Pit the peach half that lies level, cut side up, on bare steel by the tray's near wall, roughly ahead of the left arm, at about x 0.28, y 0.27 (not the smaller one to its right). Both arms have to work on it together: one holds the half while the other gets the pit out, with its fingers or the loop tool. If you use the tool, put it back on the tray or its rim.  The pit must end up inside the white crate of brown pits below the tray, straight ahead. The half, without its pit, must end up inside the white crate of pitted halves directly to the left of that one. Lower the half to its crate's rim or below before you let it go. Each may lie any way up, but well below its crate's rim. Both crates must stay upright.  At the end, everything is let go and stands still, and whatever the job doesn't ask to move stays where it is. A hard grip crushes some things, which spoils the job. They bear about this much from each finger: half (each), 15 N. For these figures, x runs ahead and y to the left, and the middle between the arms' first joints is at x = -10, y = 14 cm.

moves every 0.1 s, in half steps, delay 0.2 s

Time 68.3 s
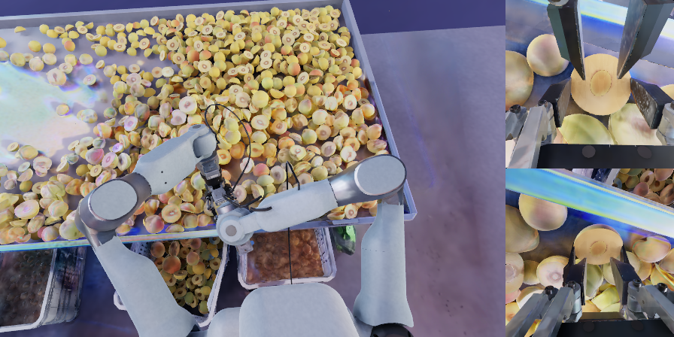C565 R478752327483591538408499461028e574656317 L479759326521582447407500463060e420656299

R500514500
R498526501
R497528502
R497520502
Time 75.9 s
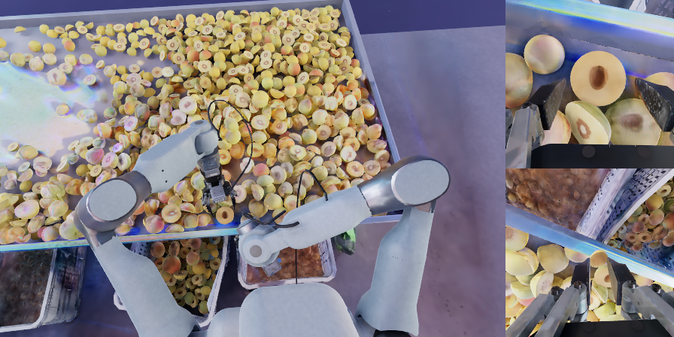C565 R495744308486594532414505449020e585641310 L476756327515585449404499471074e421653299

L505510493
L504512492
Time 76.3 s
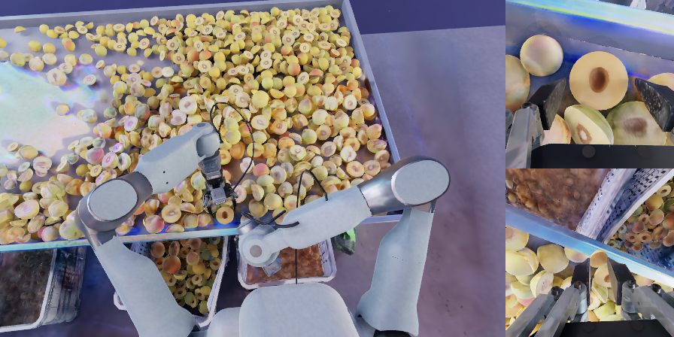C565 R495744308486594532414505449020e585641310 L477758326514585449404499472074e421654299

L502504496499500498495
L500502497499500498495
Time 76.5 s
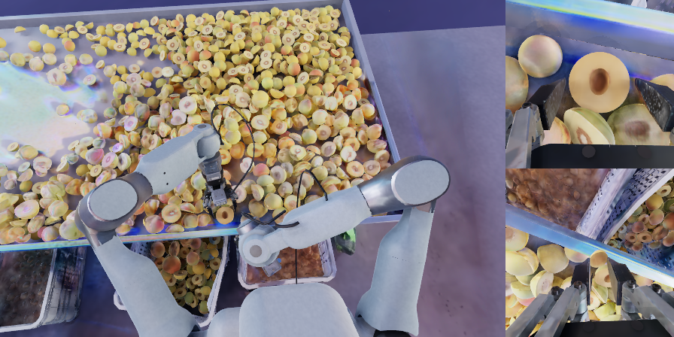C565 R495744308486594532414505449020e585641310 L477759326514585449404499472074e421654299

L500500500500500500493
L500500500500498500493
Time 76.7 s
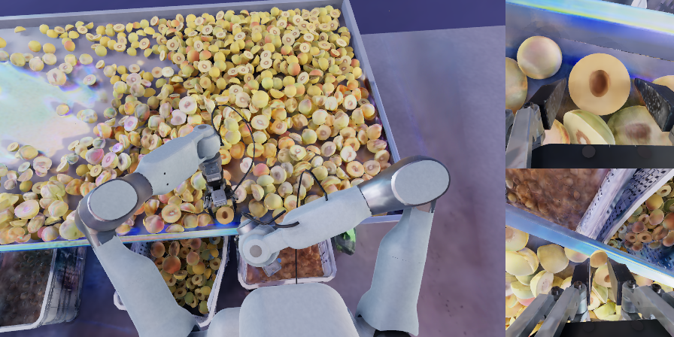C565 R495744308486594532414505449020e585641310 L477759325514585449404499472072e421654299

L500500500500498500493
L500500500500500500493
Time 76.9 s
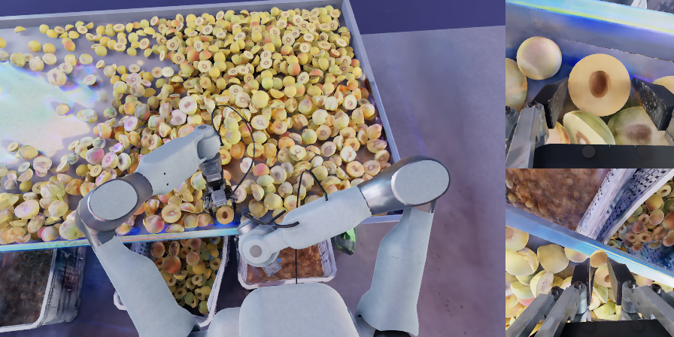C565 R495744308486594532414505449020e585641310 L477759325514585448404499472068e421654299

L500500500500500500493
L500500500500500500493
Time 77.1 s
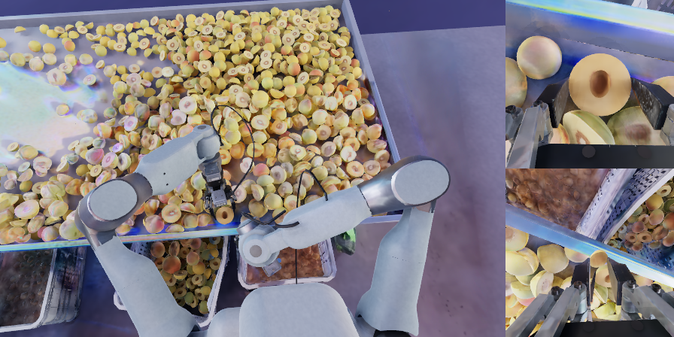C565 R495744308486594532414505449020e585641310 L477759325514585449404499472063e421654299

L500500500500500500493
L500500500500500500493
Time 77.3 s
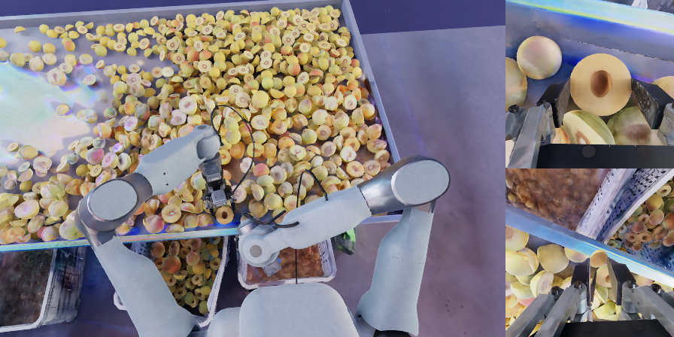C565 R495744308486594532414505449020e585641310 L477759325514585449404499472061e421654299

L500500500500500500495
L500500500500500500495
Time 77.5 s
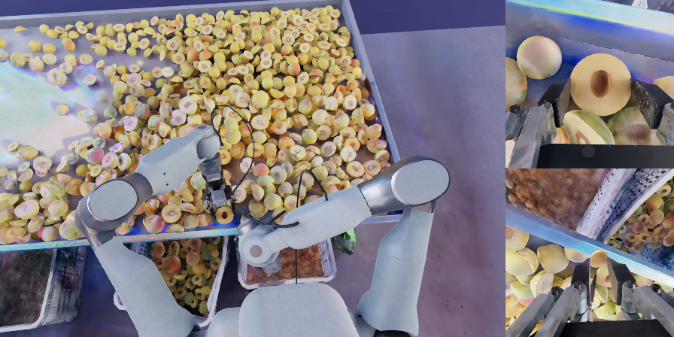C565 R495744308486594532414505449020e585641310 L477759325514585449404499472060e421654299

L500500500500500500506
hold
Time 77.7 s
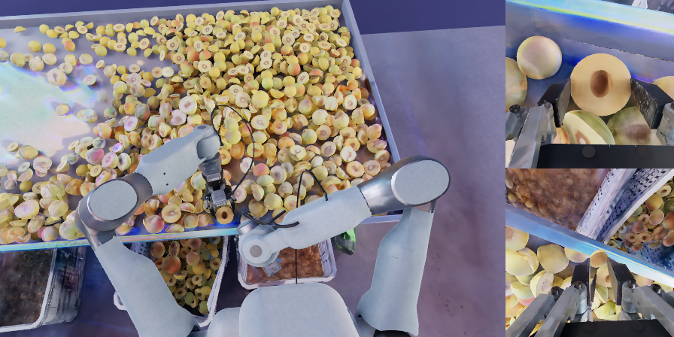C565 R495744308486594532414505449020e585641310 L477759325514585449404499472060e421654299

hold
hold
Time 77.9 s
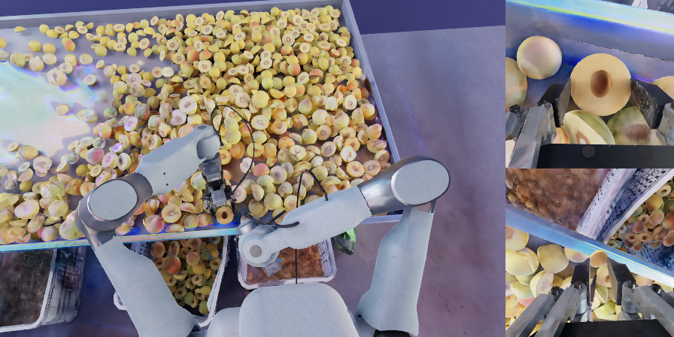C565 R495744308486594532414505449020e585641310 L477759325514585449404499472060e421654299

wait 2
R512502486499496498500 L500488500
R522502473498494497500 L500476497
R528502465496492495500 L500456497502498499500
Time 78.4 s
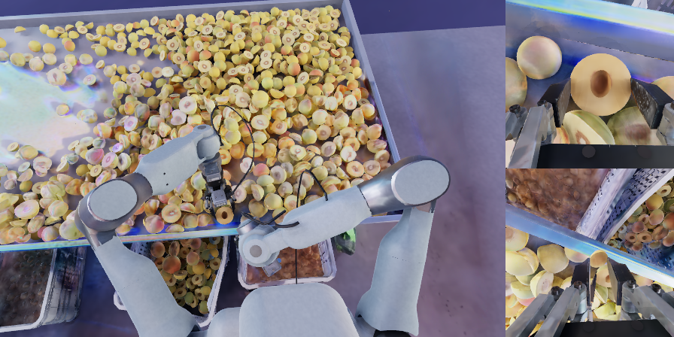C565 R495744308486594532414505449020e585641309 L477759325514584448404499472060e420654299

R528502465498492494500e509476485 L500440497503496500500
R527504469498492494500e505474483 L493432488504490502500
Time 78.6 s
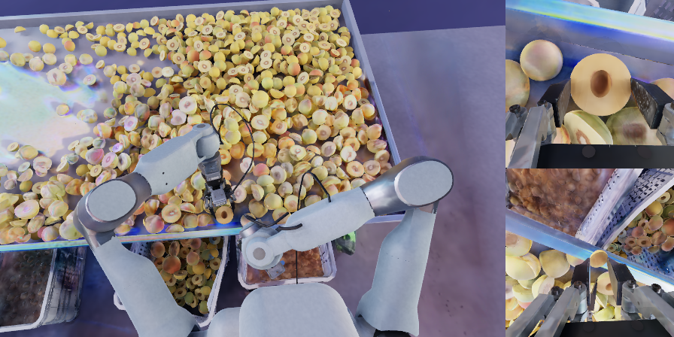C565 R498745305487594530415505447020e587641309 L477756325515584448404499472060e420653298

R525504473498492494500 L486432478504484502500
R520506477498494497500 L483446478502484503500
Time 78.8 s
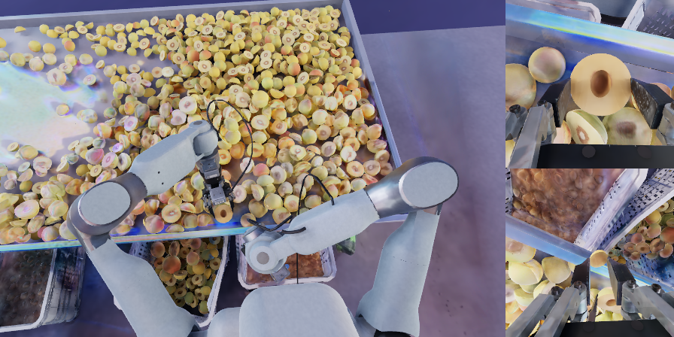C565 R500745302488595529417507445020e588639308 L477750324516585450405499469060e418649295

R521508476498494497500 L474468467502486503500
R525514473496494495500 L463482453502484503500
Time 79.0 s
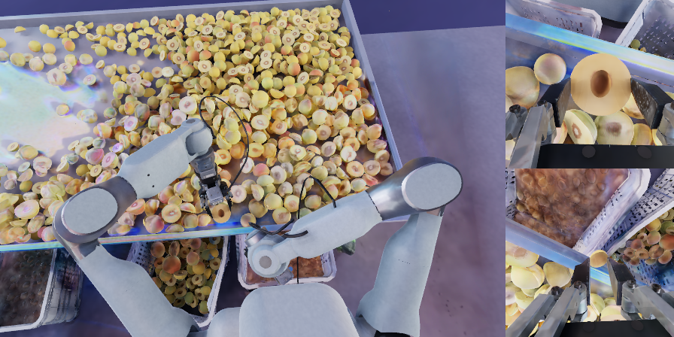C565 R503745300489595528418508443020e588638307 L475744322518586452407499463060e415645291

R526520472496492495500 L454492445504482502500e450468427
R526526472496492495500e499496498 L457496442504482502500e455470426
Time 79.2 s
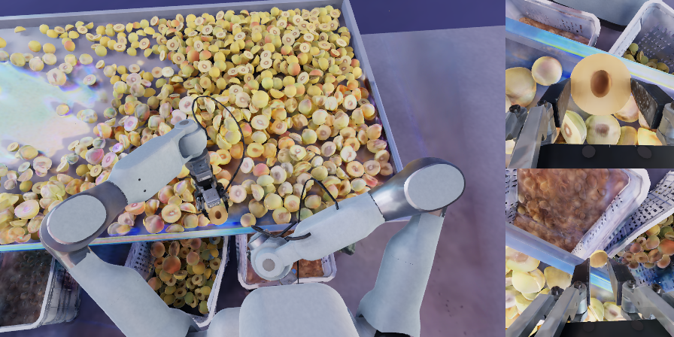C565 R505746297490596527420508441020e589638307 L472741319520586454409498458060e411643286

R523532474496492495500e492500503 L453500440502482503500
R524534482498492494500 L454500442502482503500
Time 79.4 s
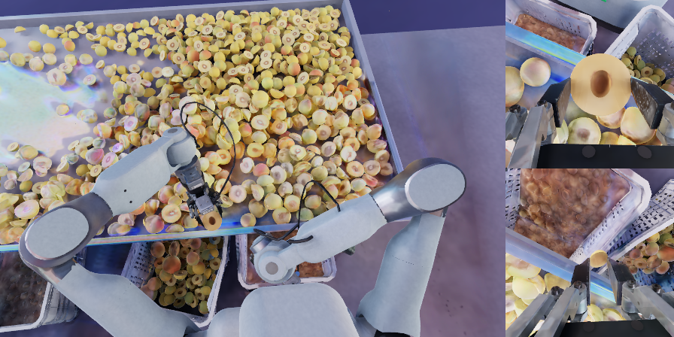C565 R507748295491596526421509439020e589638306 L468741314522587456412498452060e405640278

R518540484497492492500 L457500445502482503500
R516544485495492494500 L457500445504484502500e461492418
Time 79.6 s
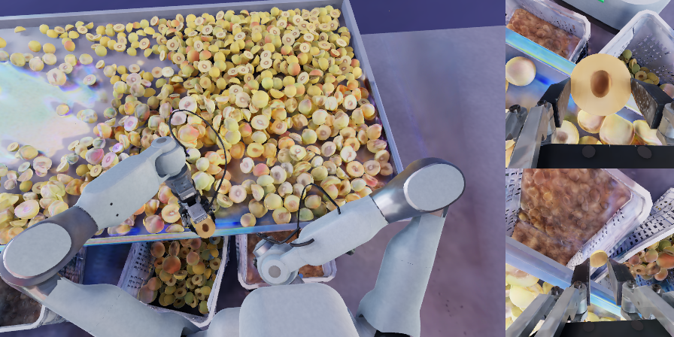C565 R509751293491596525423510437020e589638307 L463741308524588459416498446060e400639270

R510544490495492494500 L457502445504482502500e466492415
R509546493495492494500 L456502443502482503500
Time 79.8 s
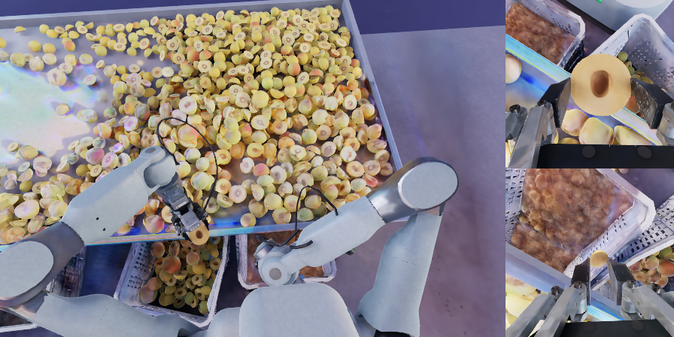C565 R511755292493597524425511435020e588639308 L458741303526589461420497441060e395640262

R506546498496492495500e490544526 L457508445502482503500
R506546501496494495500e493552526 L460514445504482502500e470516409
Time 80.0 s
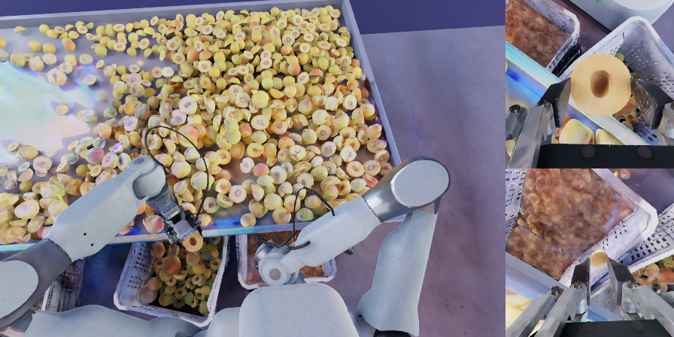C565 R512759291494597523427511432020e586642310 L454741298527589464424497435060e391640254

R503546500495494494500 L464524447504482502500e479512415
R501544504495492494500 L461530450502482503500
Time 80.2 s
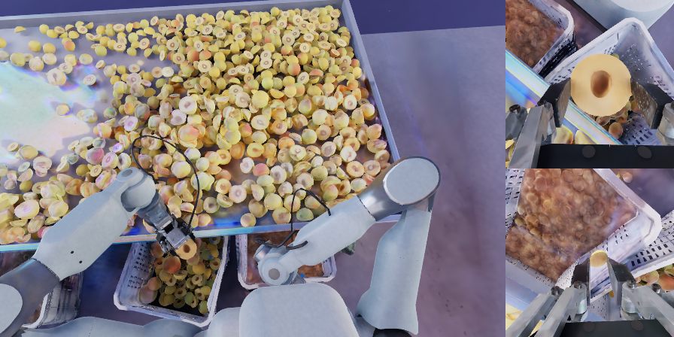C565 R513764291495598522429512430020e585645312 L449743293528590467428497430060e387642245

R501544504495492494500 L470542455501482502500
R501546504495494494500e495554519 L475548461503482500500e497502444
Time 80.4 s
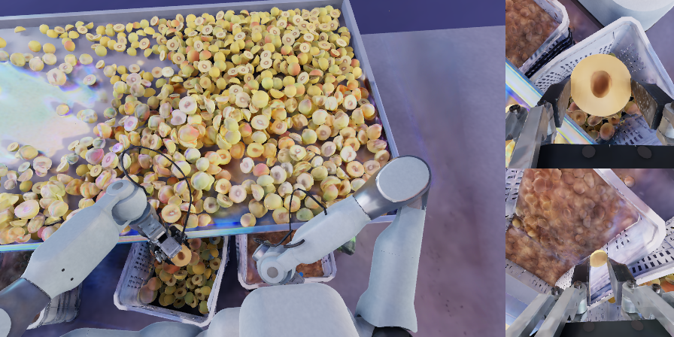C565 R513768292497598520432512428020e584649314 L445745288529591470433497426060e385644236

R501546504496494495500e499562521 L483556468504482502500e510476464
R501546502496494495500 L481560469502482506500
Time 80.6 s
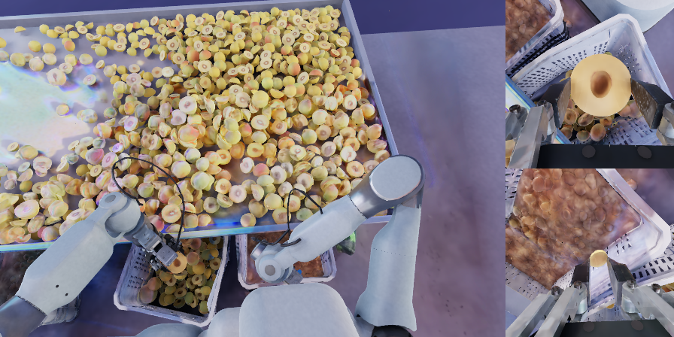C565 R513772293498598519434513426020e582653315 L442750284530591473438498422060e383647229

R502544503495494494500 L492566476501482502500
R501544504495494494500 L496568482501482502500
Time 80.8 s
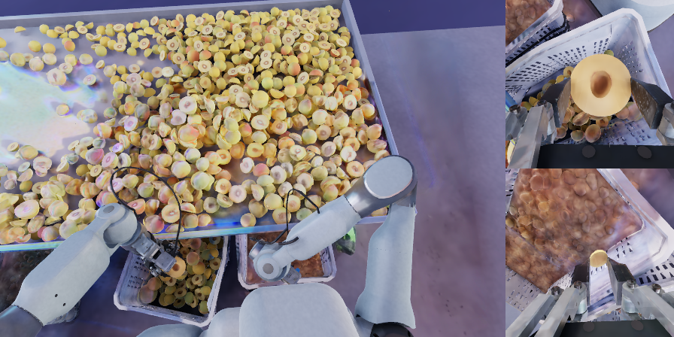C565 R513777293499598518436513424020e582658317 L440756282531592477443499418060e384646226

R499544506496494495500e501558512 L499568486501480502500
R501546504496492495500e504566512 L503568488501482502500
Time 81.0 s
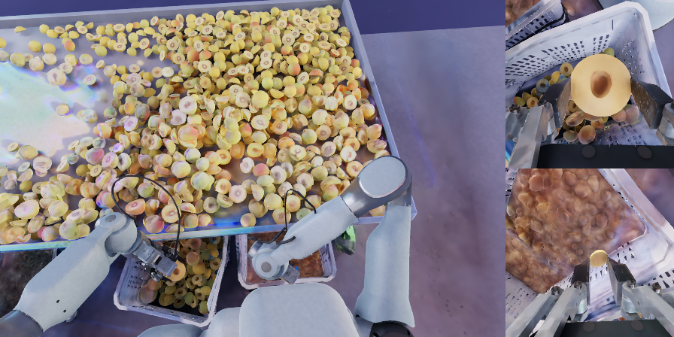C565 R513781293501599516438514422020e581662318 L438763280531593480449499414060e383646225

R501546502495494497500 L501570489501482502500
R501544504496494495500 L503570488501482502500
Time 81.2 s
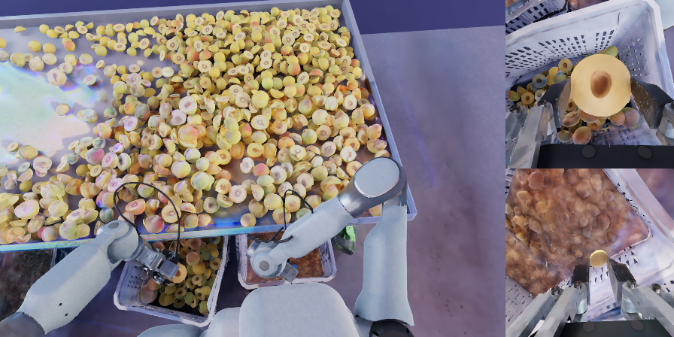C565 R513785294502599516441514420020e580666319 L438769280532593484455500411060e382648225

R501546504495494494500 L502570486501490502500
R501546504495492494500e497554505 L503570488
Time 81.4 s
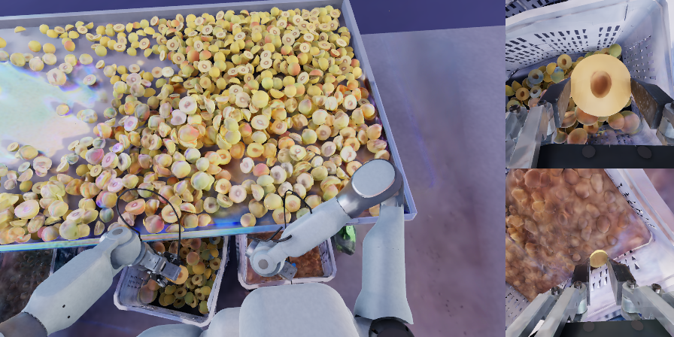C565 R514789295503599514443514419020e580671320 L438776280532594487461500408060e381651226

R501546507499496496500e505560503 L503570490
R500546503 L501572494
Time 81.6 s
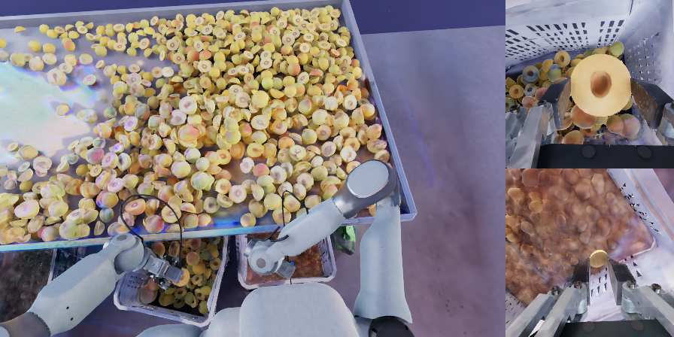C565 R514794295505599513446514417020e579674321 L438784278531594488463501407060e380655226

R500544503 L499570496
R501544504 L501570494
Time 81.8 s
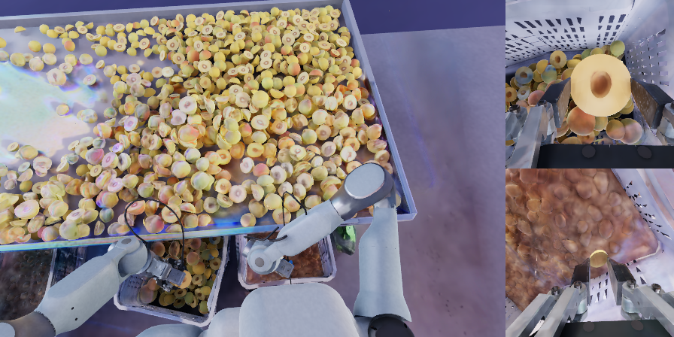C565 R514798296506599513447515416020e579680321 L438791277531594488463501407060e378663227

R500544503 L498570494
R501546504 L499570496
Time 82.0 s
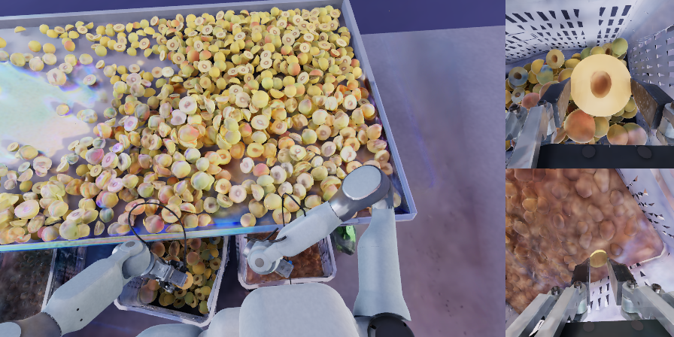C565 R514802297506599513447515416020e579683321 L439798277532594488463501407060e376671226

R501546502 L496570495
R502546503 L499570496
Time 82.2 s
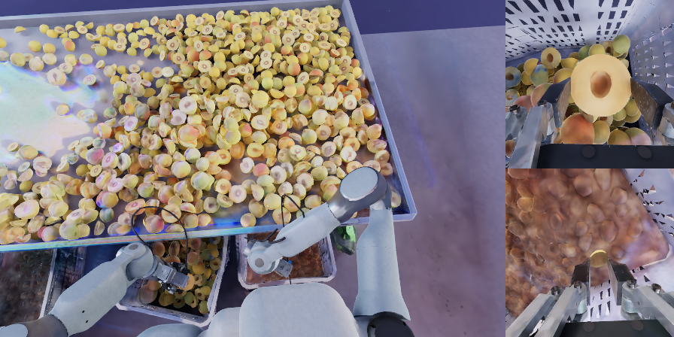C565 R514806297506599513447515416020e579686321 L439805276532594488463501407060e376679225

R500542503 L499564493
R500534503 L499554493e511570479
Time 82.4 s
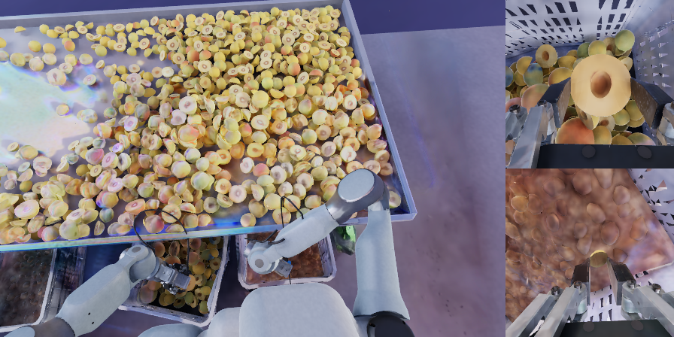C565 R514811298506599513447515416020e578689321 L438812276532594488463501407060e376687223

R500528503 L496544495e512558480
R498518501 L499526498
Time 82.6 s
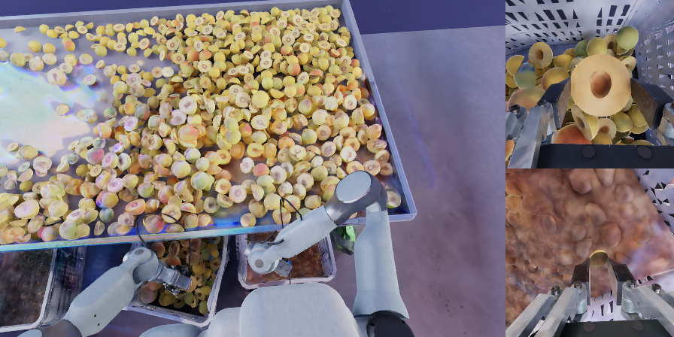C565 R514815298506599513447515416020e578692321 L439818276532594488463501407060e377695221

R498514501e488496501 L497520500
R497514500e487496503 L497522500
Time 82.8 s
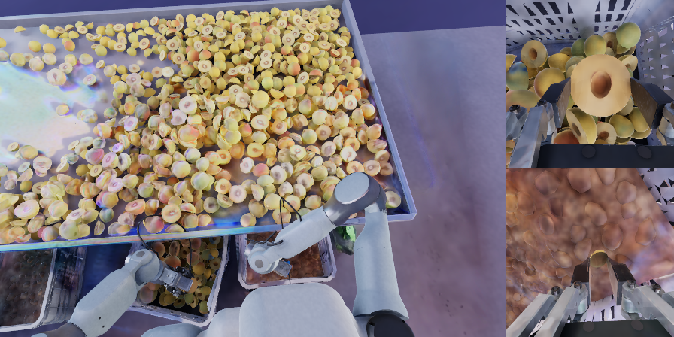C565 R515817299507599513447515416020e577693321 L438822275532594488463500407060e378700220

R501514504 L499522498
R500512503 L499518498
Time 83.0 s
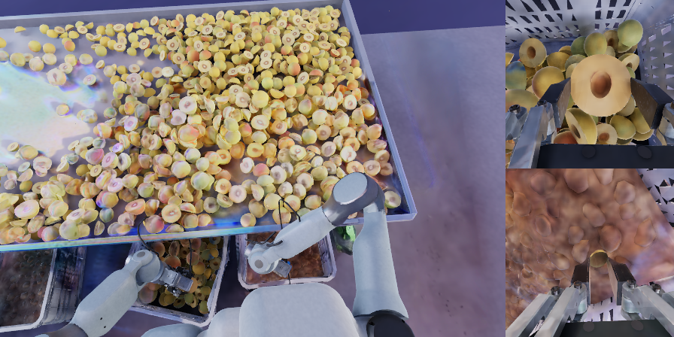C565 R514818298506599513447514416020e576693321 L438824275532594488463501407060e378702219

R498510501 L500514500
R497510500 L500514500
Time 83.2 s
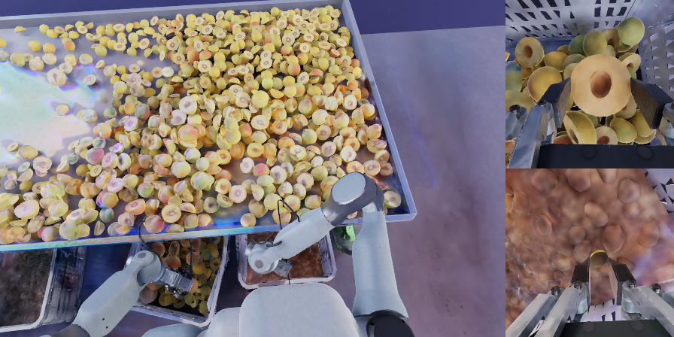C565 R515819299507599513447515416020e576693321 L438826275532594488463500407060e379704219

R497510500 L500512500
R499510498 L499512498
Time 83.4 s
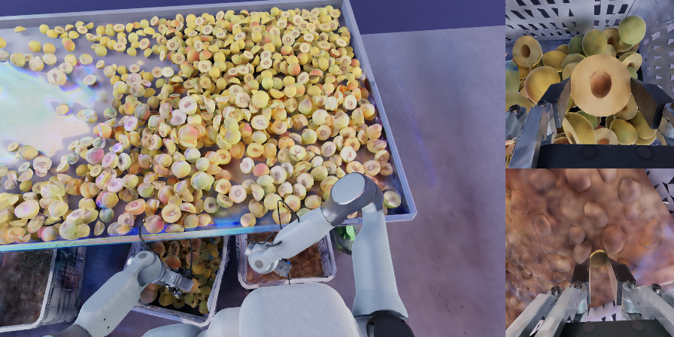C565 R515820299507599513447515416020e576694321 L438827275532594488463500407060e379705218

R497508500 L499510498
R497504500 L498506501
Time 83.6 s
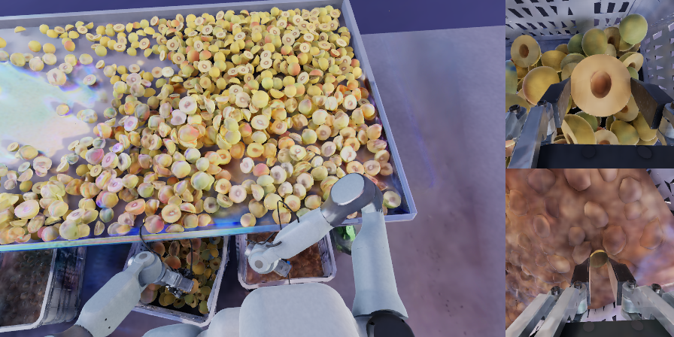C565 R515821299507599513447515416020e576694321 L438828275532594488463500407060e379706218

hold
hold
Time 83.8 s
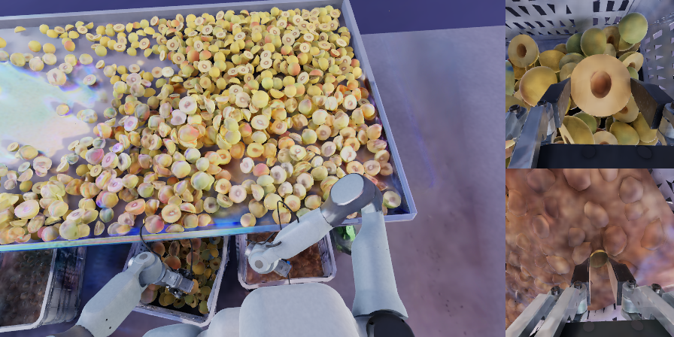C565 R515822299507599513447515416020e575695321 L438829274532594488463500407060e380707218

hold
hold
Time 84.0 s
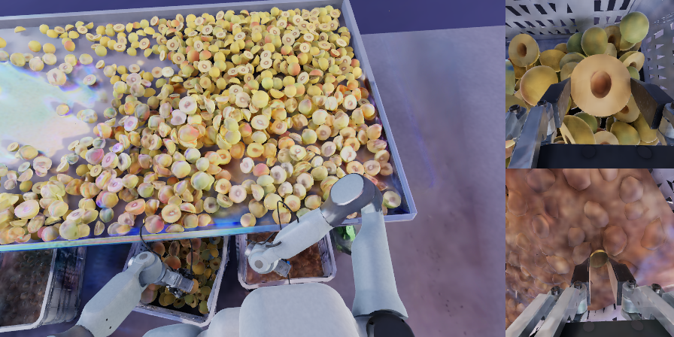C565 R515822299507599513447515416020e575695321 L438829275532594488464500407060e380707218

R500500500498498501514 L500500500500500500521
R500500500498498501513 L500500500500500500521
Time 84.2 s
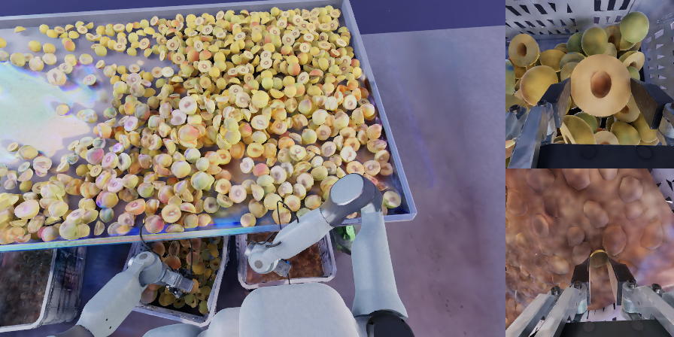C565 R515822299507599513447515416020e575695321 L438829275532594488464500407060e380707218

R503500500499500498510 L500500500500500500515
hold
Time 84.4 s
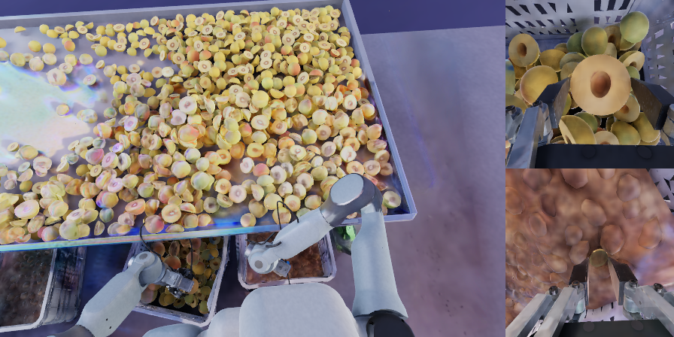C565 R514822299506599512447514416027e575695320 L438829275532594488463500407071e380707218

hold
hold
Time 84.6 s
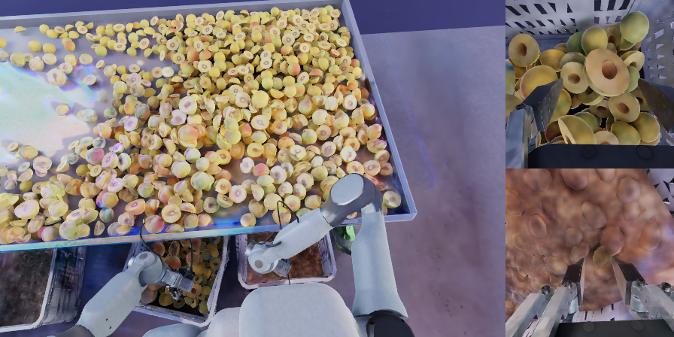C565 R514822299506599512447514416032e575695320 L438829275532594488463500407080e380707218

hold
R499480498 L500480500
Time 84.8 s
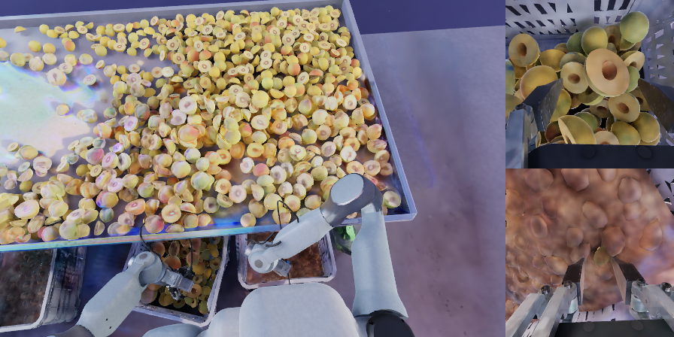C565 R515822299507599512447514416033e575694321 L438829275532594488463500407080e380707218

R498462494 L500458500
R497440490 L498430504
R499426486 L501414504
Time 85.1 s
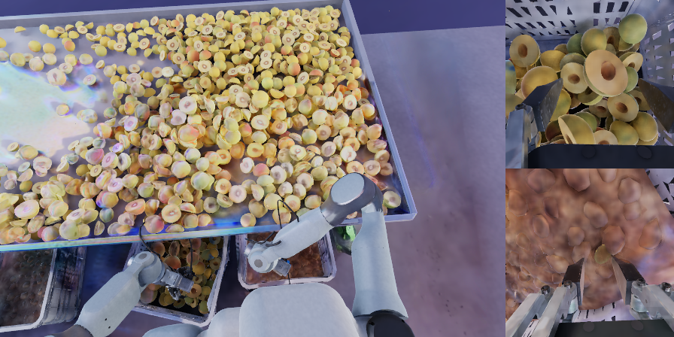C565 R514820299507599512447514416033e576693321 L438827275532594488464500407080e379704218

R497414487 L501404504
R496408485 L502400503
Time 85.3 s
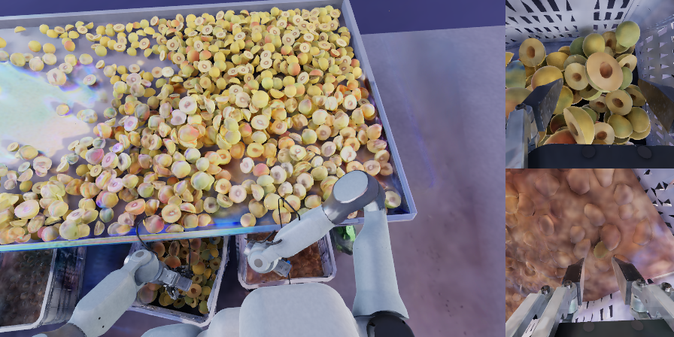C565 R514814298507599512447514416033e576689321 L438820275532594488464500407080e377696220

R496406485 L501400502
R496406485e519452495 L500400500
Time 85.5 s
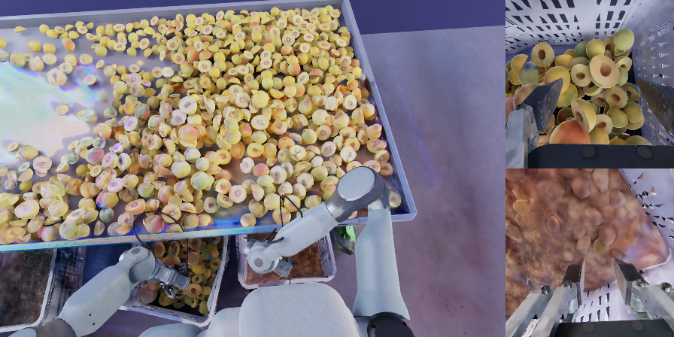C565 R514805296507599512447514416033e577683321 L438810276532594488464500407080e376683224

R496406485e518448494 L500400500e535350538
R493408485 L498400501e543366520
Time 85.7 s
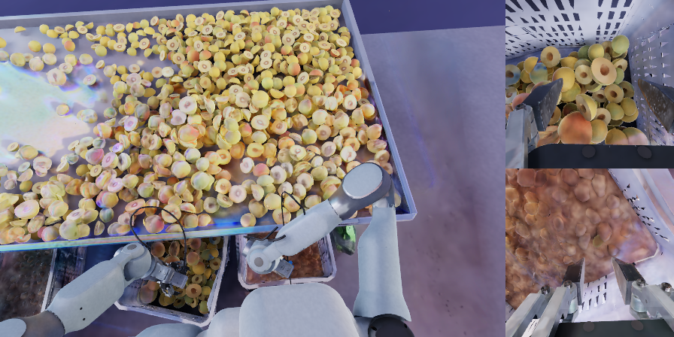C565 R514796295507599512447514416033e579677321 L438800276532594488464500407080e377668229

R495444494 L497442500
R497480500 L500482500
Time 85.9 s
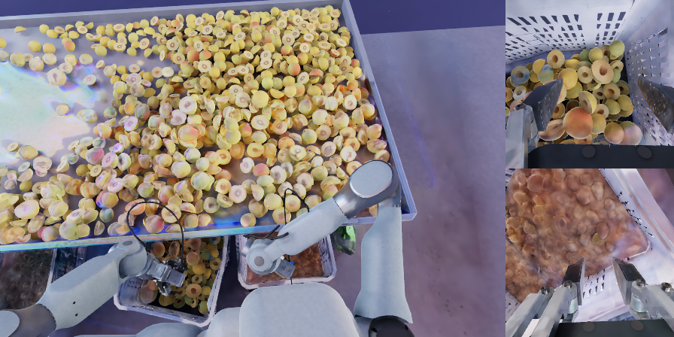C565 R514787293507599511447513416033e580672320 L438789276532594488464500407080e380654232

L503500498
hold
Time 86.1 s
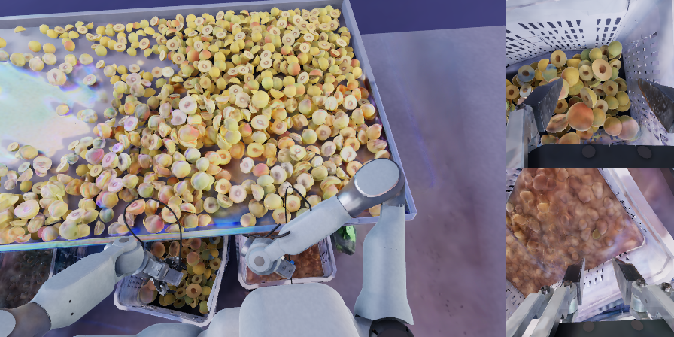C565 R513782293506599512447514416033e581669320 L437785277532594488463500407080e383647232

hold
hold
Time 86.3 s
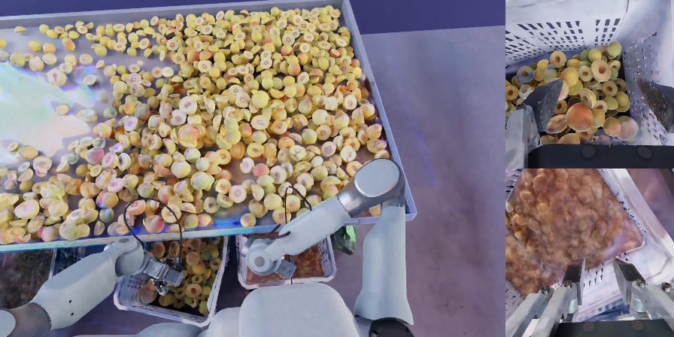C565 R513782293506599512448514416033e581669320 L438785276532594488463500407080e383647232

hold
hold
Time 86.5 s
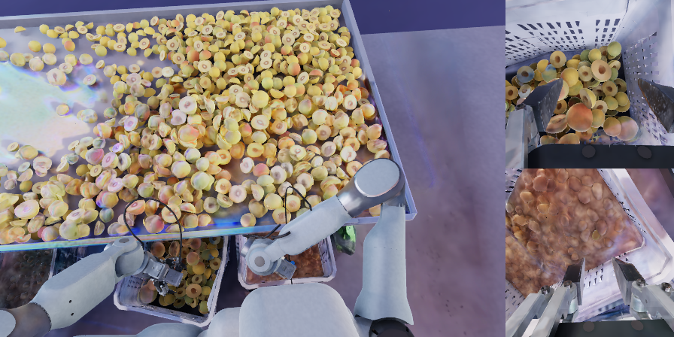C565 R514782293507599512448514416033e581669320 L438785276532594488463500407080e383647232

hold
hold
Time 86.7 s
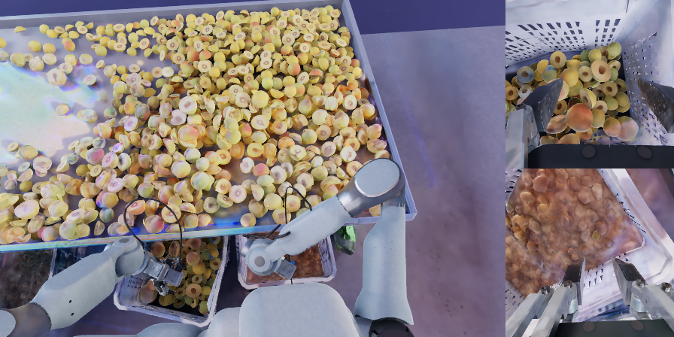C565 R514782293507599512448514416033e581669320 L438785276532594488463500407080e383647232

hold
hold
